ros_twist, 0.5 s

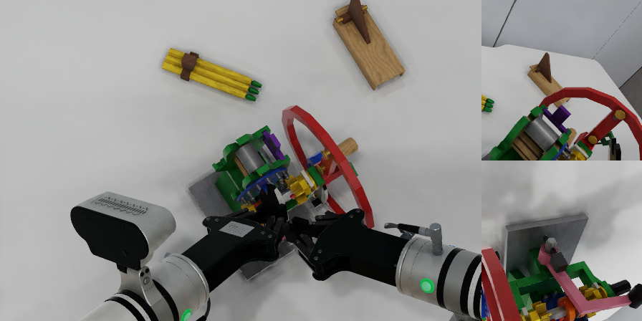R 295 -12 158, 42 71 -56, -61 68 40, 8. L 313 16 175, 51 -67 -54, -40 -74 55, 12. Camera 165 64 935, 27 -3 -96, -11 -99 0

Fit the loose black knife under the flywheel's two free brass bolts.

right_twist: {linear: {x: 0.000, y: 0.000, z: 0.000}, angular: {x: 0.00, y: 0.00, z: 0.00}}
right_gripper: {position: 0.000}
left_twist: {linear: {x: 0.009, y: -0.011, z: -0.008}, angular: {x: 0.00, y: 0.00, z: 0.00}}
left_gripper: {position: 0.000}
